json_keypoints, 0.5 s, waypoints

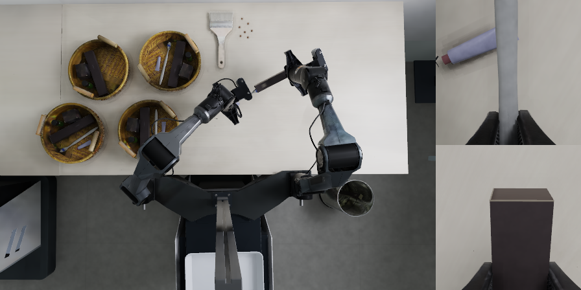R 411 -260 118, 35 7 -93, -84 -42 -35, 27. L 300 -30 82, 5 -10 -99, -90 -44 0, 10. Camera 110 2 1146, 4 1 -100, -3 -100 -1
{"right": {"points": [369.5, -268.7, 230.3, 431.2, -250.4, 126.3, 391.6, -270.1, 110.0]}, "left": {"points": [293.9, -17.4, 201.4, 286.9, -36.4, 82.1, 313.6, -23.2, 82.2]}}

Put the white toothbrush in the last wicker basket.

{"right": {"points": [374.9, -315.0, 268.1, 434.9, -303.8, 162.6, 397.1, -320.8, 148.3]}, "left": {"points": [283.4, 23.0, 241.5, 282.8, 3.9, 122.6, 300.6, 13.0, 122.8]}}
